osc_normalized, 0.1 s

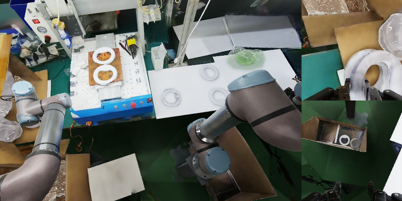R 29 -835 175, 0 -1 -100, 100 1 0, 52. L 739 399 99, 16 32 -93, 55 76 36, 27. Camera 93 -1 1033, 36 -22 -91, -51 -86 0

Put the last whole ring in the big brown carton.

[0.000, 0.000, 0.000, 0.000, 0.000, 0.000, -0.19, -0.001, 0.001, -0.002, 0.000, 0.000, 0.000, 0.89]
